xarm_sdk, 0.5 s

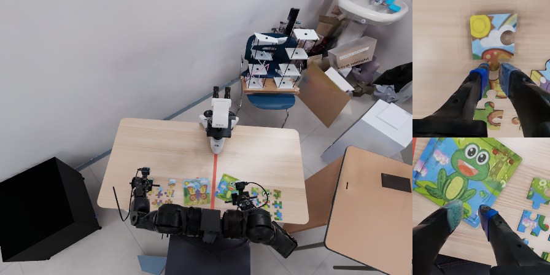R 197 -133 95, 49 11 -87, 23 -97 1, 20. L 227 377 19, 19 1 -98, -1 -100 -1, 11. Camera -101 25 1319, 46 3 -89, 7 -100 1
right.set_servo_cartesian([196.7, -132.7, 95.2, 179.4, -30.0, 13.6])
right.set_gripper_position(184)
left.set_servo_cartesian([227.5, 376.7, 19.4, -179.4, -11.2, -0.6])
left.set_gripper_position(99)

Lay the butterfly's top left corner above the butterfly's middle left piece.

right.set_servo_cartesian([196.6, -132.8, 95.0, 179.4, -29.9, 13.6])
right.set_gripper_position(193)
left.set_servo_cartesian([231.6, 374.8, 18.6, -180.0, -11.6, -1.0])
left.set_gripper_position(42)
